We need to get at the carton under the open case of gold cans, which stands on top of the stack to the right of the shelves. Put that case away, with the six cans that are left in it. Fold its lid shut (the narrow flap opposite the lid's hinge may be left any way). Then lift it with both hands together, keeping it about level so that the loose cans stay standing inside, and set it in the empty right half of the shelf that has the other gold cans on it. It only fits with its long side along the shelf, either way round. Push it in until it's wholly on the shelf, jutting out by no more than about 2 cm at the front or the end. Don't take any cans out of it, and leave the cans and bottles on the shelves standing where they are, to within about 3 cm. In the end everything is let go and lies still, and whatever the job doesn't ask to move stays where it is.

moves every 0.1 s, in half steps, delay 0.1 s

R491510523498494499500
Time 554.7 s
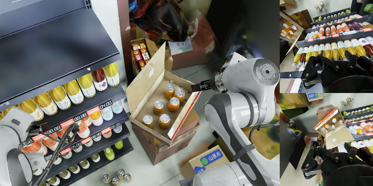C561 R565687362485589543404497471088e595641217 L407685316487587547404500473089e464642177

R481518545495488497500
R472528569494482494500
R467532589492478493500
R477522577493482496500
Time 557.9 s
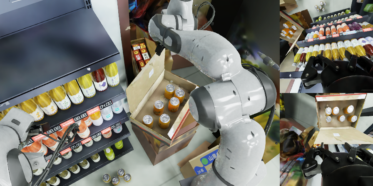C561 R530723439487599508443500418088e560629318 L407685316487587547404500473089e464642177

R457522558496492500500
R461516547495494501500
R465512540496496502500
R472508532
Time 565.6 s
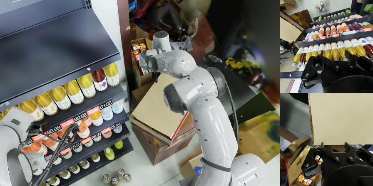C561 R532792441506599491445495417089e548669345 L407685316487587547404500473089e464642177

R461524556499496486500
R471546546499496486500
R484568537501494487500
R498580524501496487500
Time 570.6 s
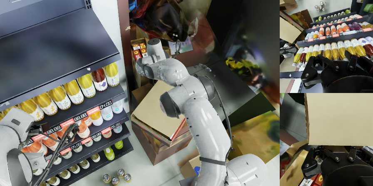C561 R534811444514598488442498418089e548688350 L407685316487587547404500473089e464642177

R546502487494516494500
R554502483494518494500
R559500481494520494500
R565500475492524493500
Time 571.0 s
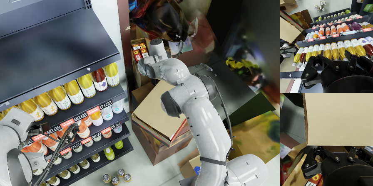C561 R539812443515598487438499422089e549687350 L407685316487587547404500473089e464642177

R568498474492526493500
R568496470494528494500
R567494467495528497500
R565494463497530498500 L513516501497496494500
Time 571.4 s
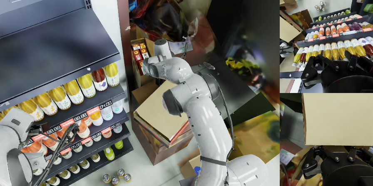C561 R547812441517597484431500428089e551684351 L407685316487587547404500473089e464642177

R563494462497530501500 L528532500494494487500
R561494459497530501500 L541548501490490481500
R559492458497530501500 L552558502488488477500
R558492455497532501500 L563566504487484474500
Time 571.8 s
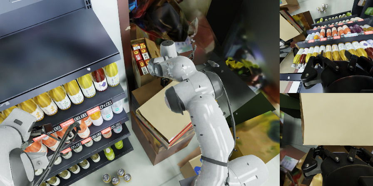C561 R556811437515597482423500436089e553679350 L410691316491589544405505469089e464641178

R555492456497532501500 L571572504485484470500
R541492466499526502500 L558552503488488477500
R536492470500524500500 L558554503489486475500
R538492471500524500500 L563558504487484474500
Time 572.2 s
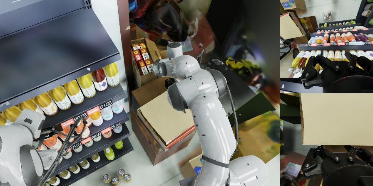C561 R562811432514597480417500444089e554675350 L417700316498593538408513463089e462639180

R533492475500522500500 L561556503487486474500
R537492473500524500500 L566562501485486473500
R538492471500524500500 L570566503486484471500
R534492473499522502500 L564560505487484474500
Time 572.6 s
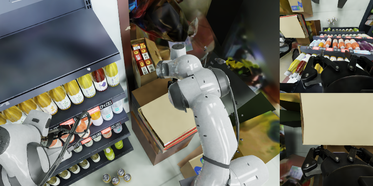C561 R567811428513597479413501451089e555672349 L425709316507595532413522455089e460636183

R535494472501524503500 L566564506488484472500
R535494472501524503500 L567566508486482471500
R531494474502522501500 L557558510489484475500
R527494477500522500500 L558564512487482474500
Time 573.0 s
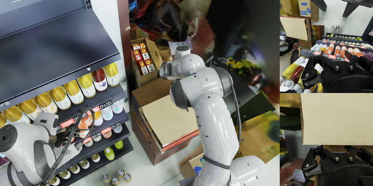C561 R571810424511597479410501457089e556669348 L433719315518595526420529448089e457632187

R524494479499520502500 L561568514488482472500
R516494484499516502500 L552558514489484475500
R510496490499514502500 L552562514488482472500
R506496494501512503500 L554566515487480470500
